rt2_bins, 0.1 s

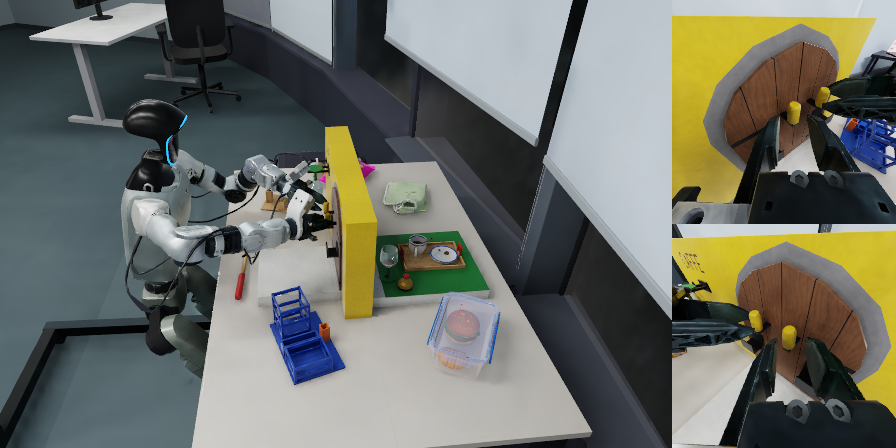R 416 -90 221, 77 60 -22, 61 -79 -1, 27. L 412 -20 218, 79 -56 -23, -58 -82 -1, 29. Camera 367 -1108 909, 6 82 -57, 100 -8 0

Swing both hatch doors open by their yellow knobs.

0 129 129 128 128 128 128 170 129 127 128 128 128 128 168
